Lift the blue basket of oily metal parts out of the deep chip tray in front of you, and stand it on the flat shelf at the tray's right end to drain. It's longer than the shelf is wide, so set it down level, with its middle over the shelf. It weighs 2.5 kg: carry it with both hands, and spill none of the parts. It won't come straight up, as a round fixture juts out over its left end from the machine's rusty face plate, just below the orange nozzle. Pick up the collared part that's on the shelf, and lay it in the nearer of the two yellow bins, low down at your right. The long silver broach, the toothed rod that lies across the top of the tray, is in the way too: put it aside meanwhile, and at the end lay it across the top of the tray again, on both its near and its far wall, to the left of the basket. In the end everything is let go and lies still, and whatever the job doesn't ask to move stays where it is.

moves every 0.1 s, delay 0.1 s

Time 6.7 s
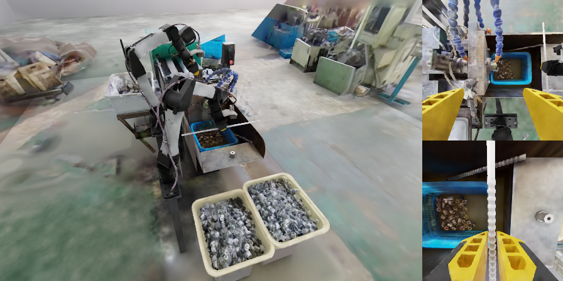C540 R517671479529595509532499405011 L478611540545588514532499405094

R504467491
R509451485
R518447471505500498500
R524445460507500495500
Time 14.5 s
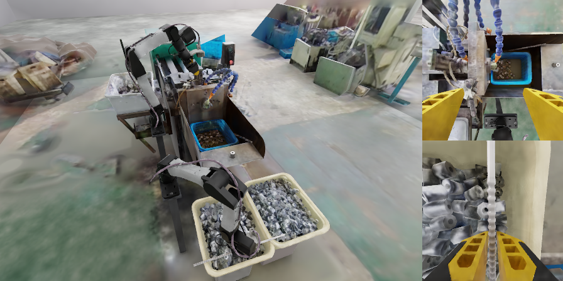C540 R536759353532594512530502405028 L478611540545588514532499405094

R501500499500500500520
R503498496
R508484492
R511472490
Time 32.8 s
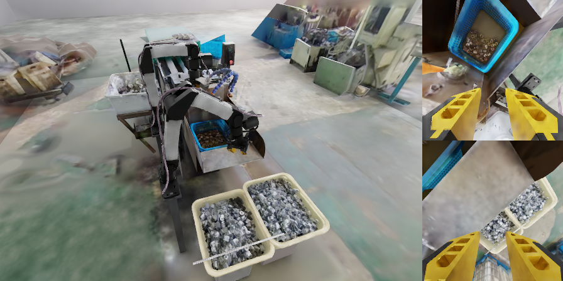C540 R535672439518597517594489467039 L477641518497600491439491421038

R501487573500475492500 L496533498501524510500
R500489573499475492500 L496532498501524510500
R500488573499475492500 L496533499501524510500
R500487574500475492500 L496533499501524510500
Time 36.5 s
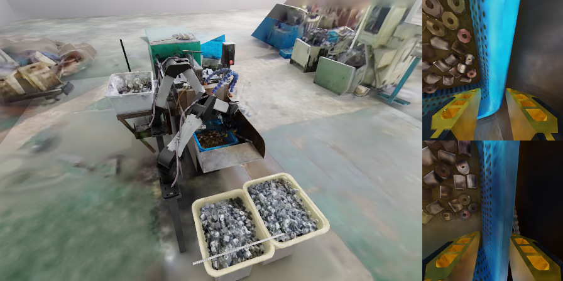C540 R530710516515596525591477533039 L469708522470595503410472467038

R502502507 L497505501
R503497505
R503496505
R503497504
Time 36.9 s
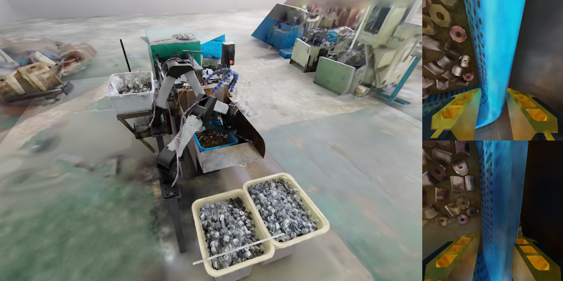C540 R530711517515596525591477533039 L468709522469595503410471468038

R502497504
R502498503
R501499502
R500499501501501500462 L501500500500500500462
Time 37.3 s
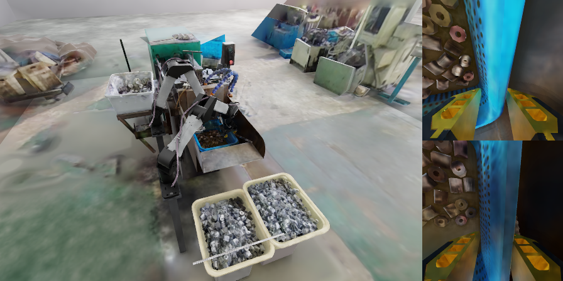C540 R531710518516595526591475533039 L468709522469595503410471468038

R500500500500501500462 L501500500500500500462
R500500500500501500483 L501500500500500500485
R500500500500500500483 L501500500500500500486
R500500500500499500483 L501500500500500500486
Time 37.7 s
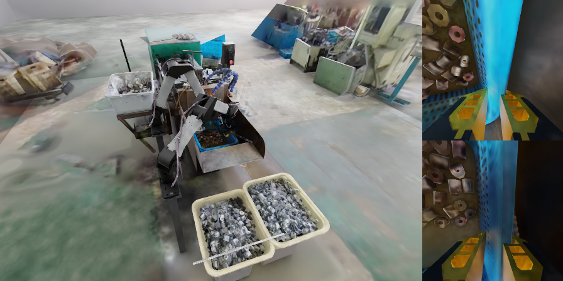C540 R531710518516595526592476532019 L468709522469595503410471469015

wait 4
R503481506504500497490 L502492500
R507462513508500494490 L502485501500500501490
R510439517512500491490 L504473500501500501490
R513417521515500489490 L506461499501500502490
R517391523519499486490 L508446495
R525366525522498481490 L513436491502498499490
R532356519520497477490 L520434484501496495490
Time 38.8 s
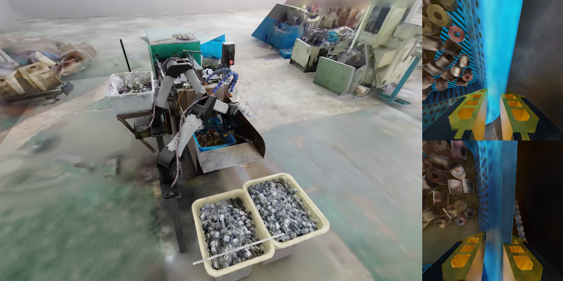C540 R527707517510595529594481530019 L464700523459591505413463469015

R537354511518496475490 L525436477500495491490
R536361504516497475490 L524441472498496491490
R530368500515497477490 L518443469496496493490
R524375498514497479490 L513444470496496494490
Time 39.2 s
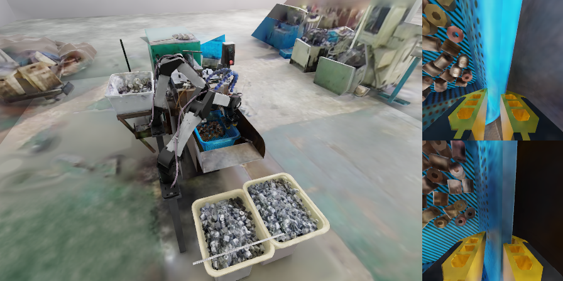C540 R533690514514593533592476530019 L470686518462592507412467466016

R521377498514497480490 L511444471496496494490
R519376500514498480490 L510443474496497494490
R519374501515498479490 L510441477497497493490
R520371501516498478490 L511441478497497493490
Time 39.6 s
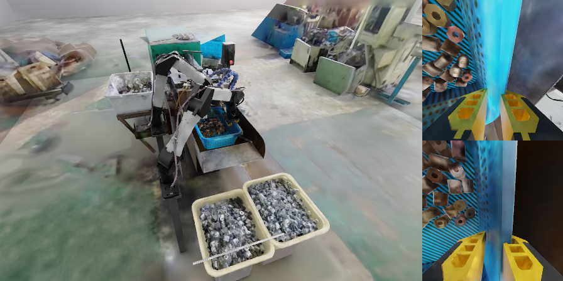C540 R533681508512594531593479531019 L470675512460591506413464467016

R522369502516497477490 L512439478498496491490
R528372491517497476490 L518442467498495490490
R535378479517497475490 L524451457498495488490
R537397463515498476490 L526463443496496488490
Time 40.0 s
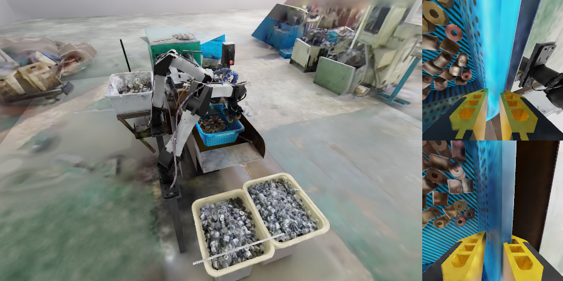C540 R537669503514594532591475532019 L474665506461592508412466466014

R533418451512498480490 L523473434494496492490
R529437446509498483490 L520481429492496496490
R527447445508497485490 L519484427491495497490
R527447446508497485490 L518482428492495497490
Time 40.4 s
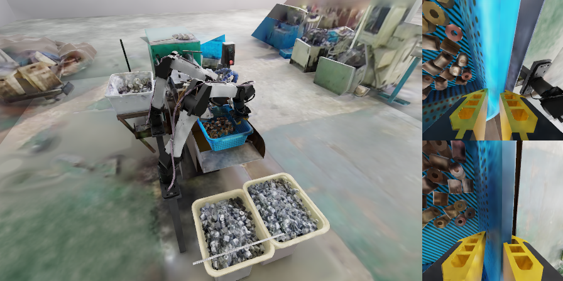C540 R545667484518593531591473530019 L482665489465593509410470468014

R528444447508496483490 L518479429492494496490
R528439453509495482490 L518476434493494496490
R527439457509495481490 L517474438492493495490
R524443466509494481490 L513477447493493496490
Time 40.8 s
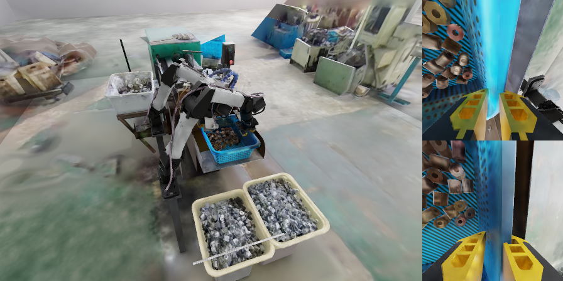C540 R552670464518594529592474529019 L489668470466594509409470470013

R521449473508494482490 L510480453492493496490
R517453484508494483490 L505481463492493497490
R515454492508494483490 L503482470492494498490
R510455497508494485490 L503481478493494497490
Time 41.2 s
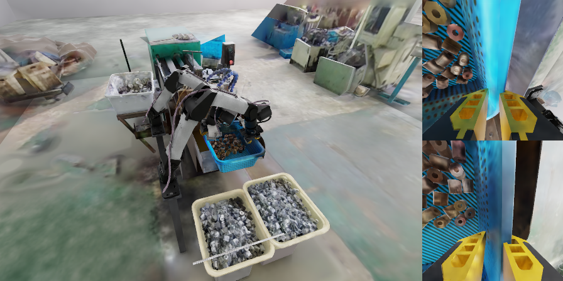C540 R554673455518594529592473529019 L491671461467594508409470470013

R506459500506494487490 L504483481493494497490
R504467498505495491490 L504487483494495497490
R502475495503497493490 L504492484494496497490
R501483492501498496490 L505497485495497497490
R498492489499499499490 L504501486495498497490
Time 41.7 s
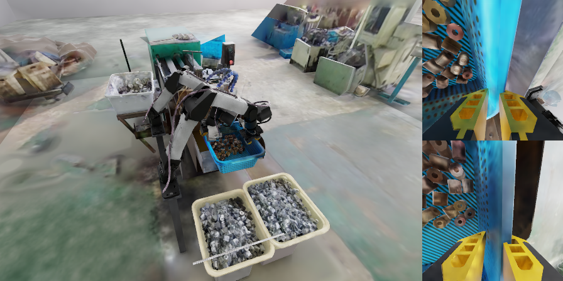C540 R554673454519594528592473529019 L491671460467594509409471471013

R496500488499500502490 L503505488496499497490
R494508486497500505490 L503509488497499498490
R494506487498500505490 L502509488497499498490
R495504490498499503490 L501508488497498499490
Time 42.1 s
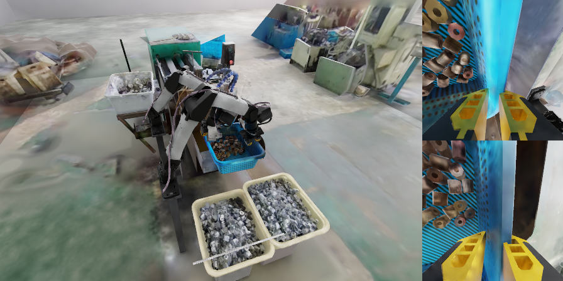C540 R555674453518595527593474528019 L492671461468594509408472472013

R495504490498499503490 L501508488497498499490
R495504490498499503490 L501508488497498499490
R495504490498499502490 L501508488497498499490
R495504490498499502490 L501508488497498499490
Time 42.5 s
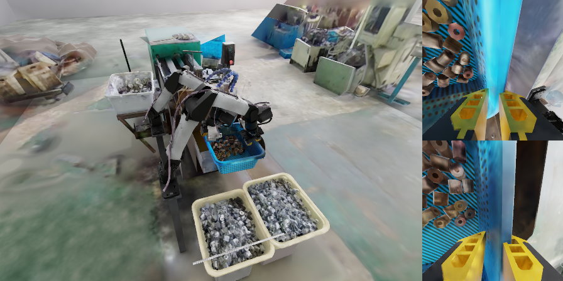C540 R555674453518595527593474528019 L492671461469594509408472472013

R495504490498499502490 L501508488497498499490
R494504490498499503490 L501508488497498499490
R496503492498499503530 L501506491497498499536
R498502495498499502530 L500504494497498499536
R499501495499499502522 L498501495498498501524
R500499496 L495498496499498502500
R499487494 L495487497498497501500
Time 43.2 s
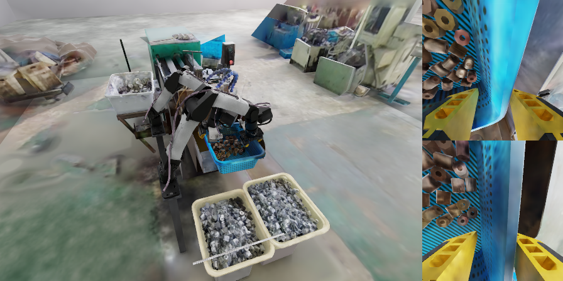C540 R554674453516595526593477529048 L493673459471596507407474473047

R499477492 L493476500498496500500
R501458487 L493458505498492498540
R502442482501502498500 L495441508497489494540
R502443463503509497494 L500436512495483488525
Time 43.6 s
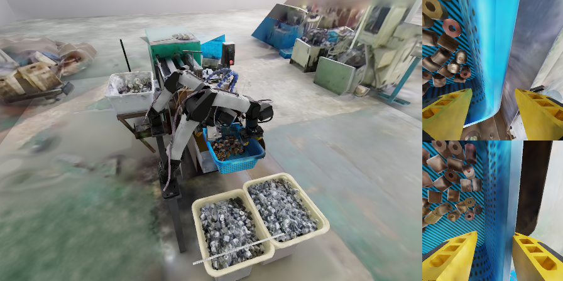C540 R552668450510597523594483530048 L490668463466594509410471469086

R502446448505516496494 L503441515495479484507
R499459435506522497500 L500452518496476486500
R494474431506524500500 L496464520497474488500
R486488432507525503500 L495470521498474489500
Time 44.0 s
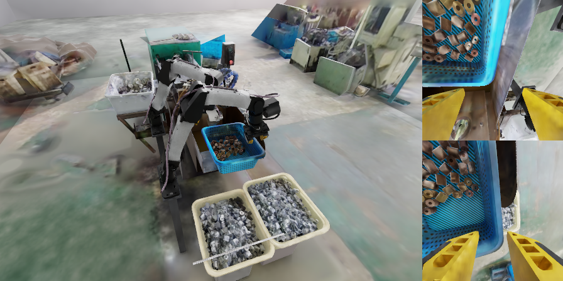C540 R555655431520595522597478511043 L491653469480598500414483452093

R484495434507525505500 L496470521498473489500
R484499438508526504500 L496468522498473488500
R484500441508526503500 L497468523498473488500
R483506445508526503500 L496469524499473488500
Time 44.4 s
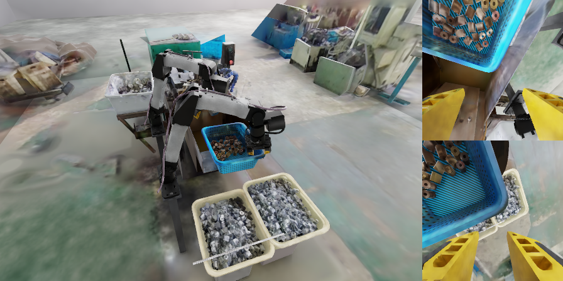C540 R553656409521596520597482483043 L491646477491600495427490432093

R482511447508526503500 L497470524499474487500
R481519451508526503500 L496470524499474487500
R480525454508526503500 L496470525499473488500
R479532459508526503500 L495470529499473488500
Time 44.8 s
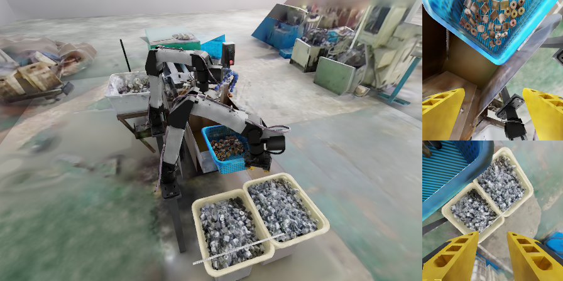C540 R551663390525595518589485457043 L491638484505600493445497416093

R478537462508526503500 L495471531499473488500
R477546465508527504500 L492471535499473487500
R476554468509527505500 L491471537499474487500
R474563470510527507500 L488472542499474487500
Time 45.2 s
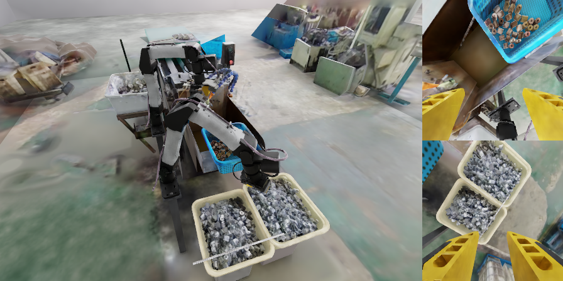C540 R548676376531594513574484434043 L490630496518598495469501405093

R471569471511527509500 L487472544499475487500
R471569472511528508500 L485473548499475488500
R472568472510528507500 L484473549499476488500
R472569475510526507500 L482474552499476488500
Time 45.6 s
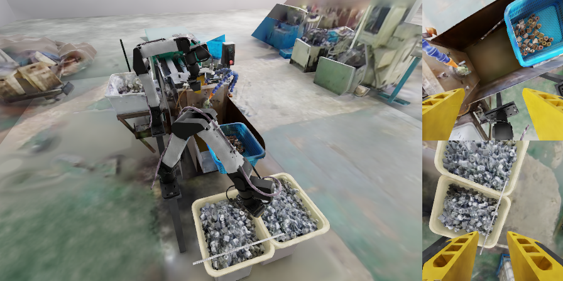C540 R544698363531595510554491416043 L486622513530595502496503400093

R473572477510524507500 L481474552499477488500
R476572482509520506500 L482474549499479487500
R478571487508516505500 L484474545499482487500
R484566491506511504500 L488475533499488488500
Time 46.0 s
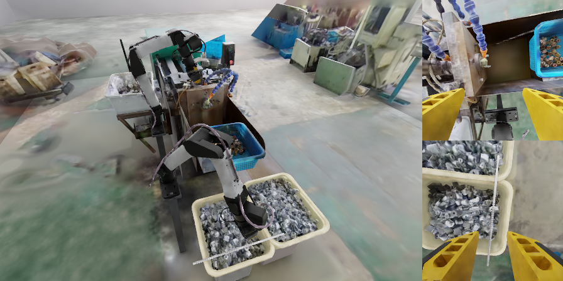C540 R540722355529595509536498407043 L480617534537592512526502403093

R491561491505508502500 L492476524500492489500
R497547491503505500500 L498478509500497491500
R498536492503504500500 L500481501501500492500
R498518495502503500500 L502484496501502494500
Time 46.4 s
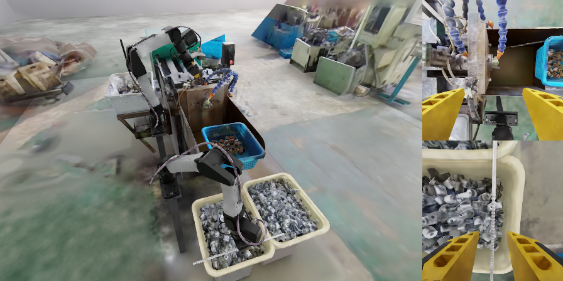C540 R538742353527596510532501405043 L478614541540591514534500406093

R499506496502503499500 L501486496501502494500
R498499496502503499500 L501486496501501495500
R498499496502503499500 L501487497501501495500
R497499497502503499500 L500488497501501495500
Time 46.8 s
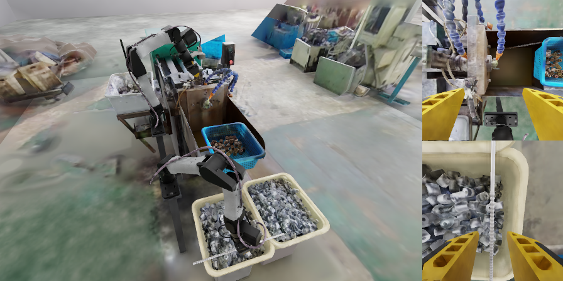C540 R538743353527596510532501405043 L478613540542590514533500406093

R496499498502503499500 L499492497500501497500
R497500499502502500500 L499495498
R497500502
R498500503
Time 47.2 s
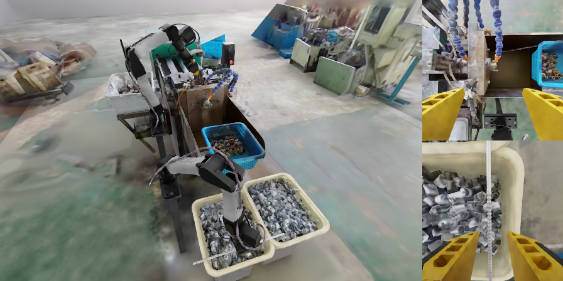C540 R538743352528596509530501405043 L478610540545588514532499405093

R498500503
R497500502
R498500501
R498500501
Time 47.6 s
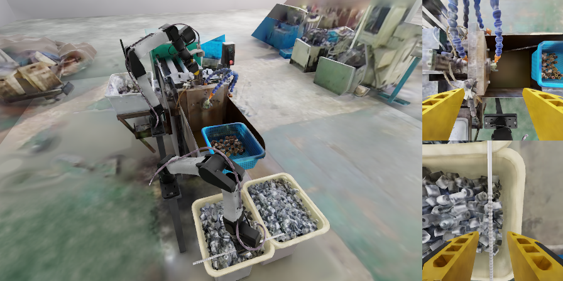C540 R538743352528596510530502405043 L478610540545588514532499405093

hold
R495511501
R491522502
R492535504
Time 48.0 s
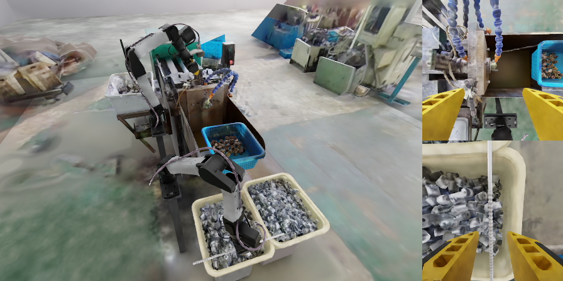C540 R537745352528595510529501404043 L478611540545588514532499405093

R495542506
R504536503
R512527500
R514513497498500497495
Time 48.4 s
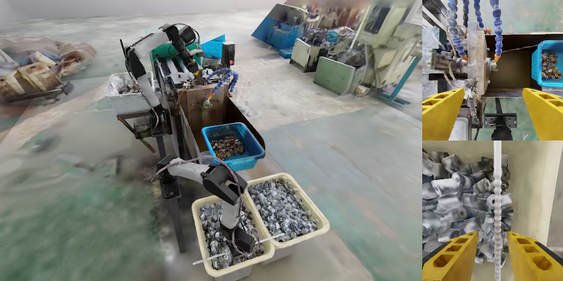C540 R534758354525596512529504404043 L478611540545588514532499405093

R512505497498500497495
R509501499499500498490
R508501500499499498490
R507501500499499498490
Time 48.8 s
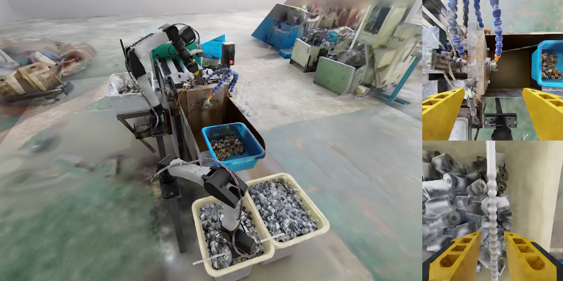C540 R535759353527596511528504404030 L478611540545588514532499405093

R507501501499499499490
R506501501499499499490
R504501502499499499490
R502501502499499500491
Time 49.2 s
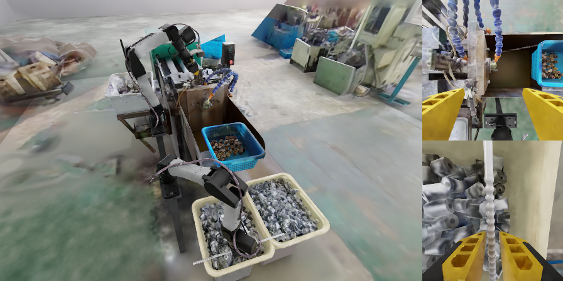C540 R537759353528595510528502404015 L478611540545588514532499405093

R500501501500500501493
R499501500500500501495
R500500500500500500495
R499500500500500500495
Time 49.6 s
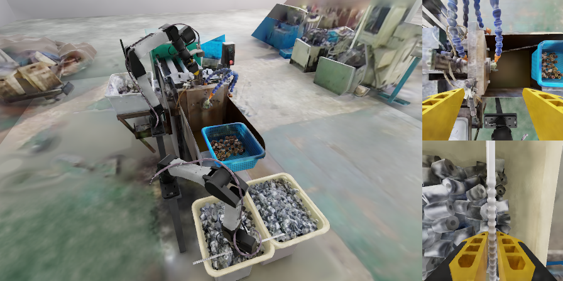C540 R537760353528595511529502404010 L478611540545588514532499405093

R499500500500500501495
R500492500500500501505
R501483499
R503465500
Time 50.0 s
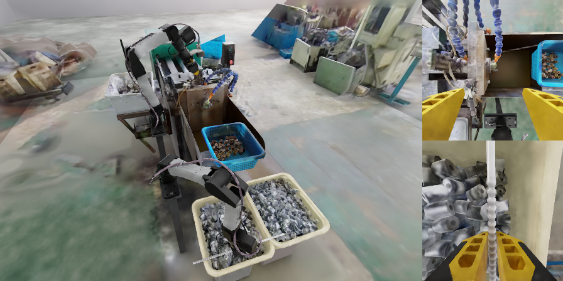C540 R537760354528595511529503404010 L478611540545588514532499405093

R504449500
R510432501497500497500
R518423500495500494500
R517421506496500494500
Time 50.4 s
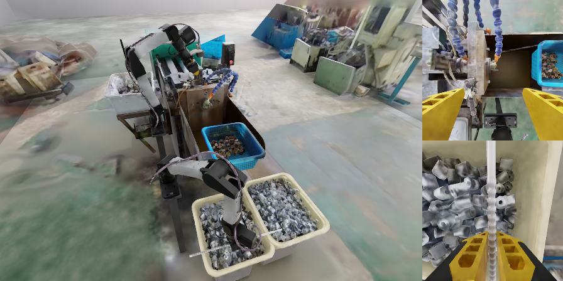C540 R535746357524596513529506404009 L478611540545588514532499405093

R511426512497500495500
R506439513497501496500
R504449511497501497500
R503465504497501497500
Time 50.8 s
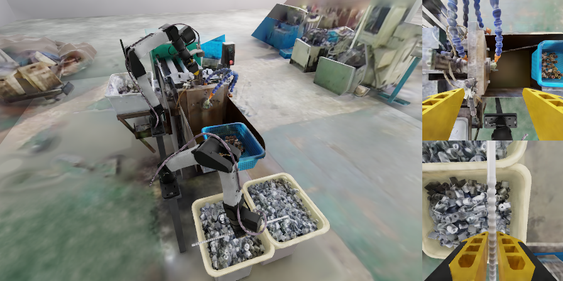C540 R537728362525596513529505405009 L478611540545588514532499405093

R503477499498501497500
R502484497498501498500
R501486497498501498500
R502485496497501497500
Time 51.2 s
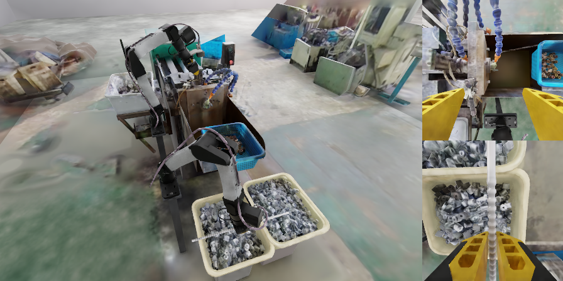C540 R537726363525596513529505404009 L478611540545588514532499405093

R503485496497500497500
R504486496498500497500
R505490496498500497500
R502495498
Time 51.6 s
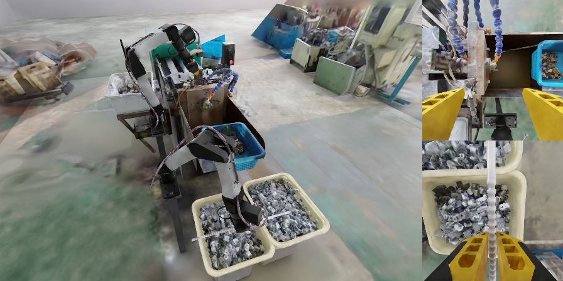C540 R538722362527596511528502404009 L478611540545588514532499405093

hold
hold
hold
hold
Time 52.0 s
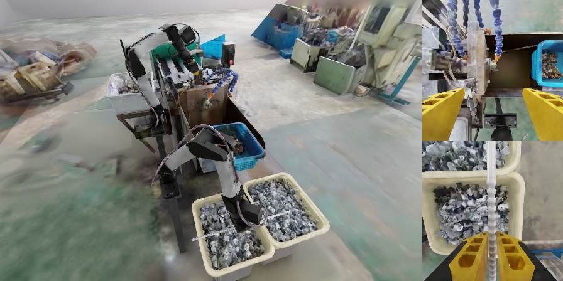C540 R537722363528596510528502404009 L478611540545588514532499405093

hold
R501487503
R502473506
R504452512500499500500
R508438516
R509429519499499499500
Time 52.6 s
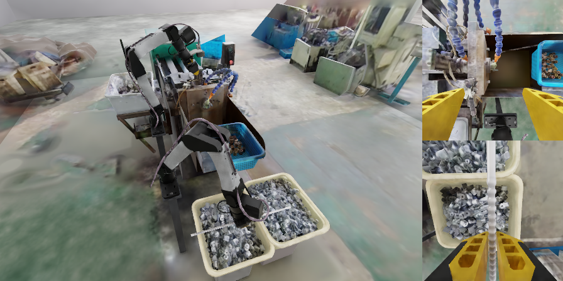C540 R537709366526596511530503405009 L478611540545588514532499405093

R510425519499499499500
R513423518
R520419516498500497500
R520419522497500495500
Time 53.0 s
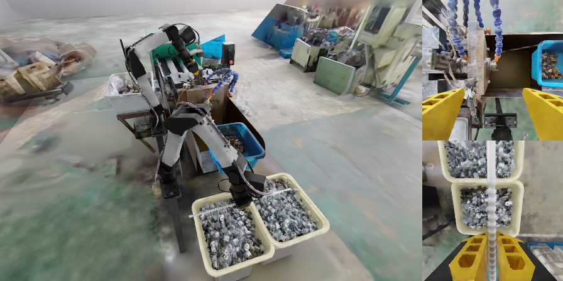C540 R536685374521597513532505405009 L478611540545588514532499405093

R517422529497500495500
R510430541498501496500
R506437549499502497500
R501449558499503497500
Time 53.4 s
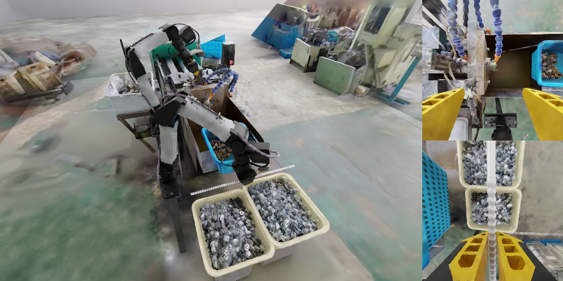C540 R536663388522597512536503407009 L478611540545588514532499405093

R497459564499504497500
R493472568499505498500
R490480570500507498500
R489488571500508498500
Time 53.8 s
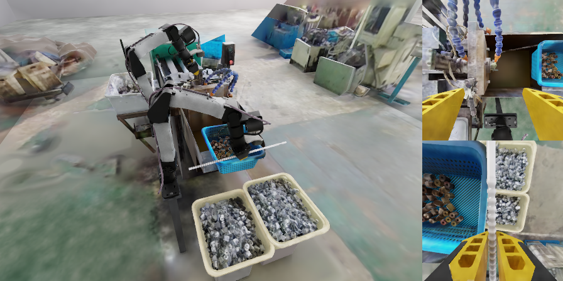C540 R532653412523597512540502408009 L478611540545588514532499405093

R485493571500509499500
R484498570499509499500
R485499570499509499500
R487500571499510499500
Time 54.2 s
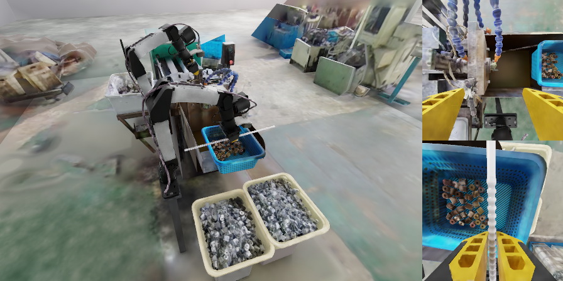C540 R523652438523597512541502409009 L478611540545588514532499405093

R490501573499510499500
R491502574498510499500
R490502574498509499500
R491502575499509498500
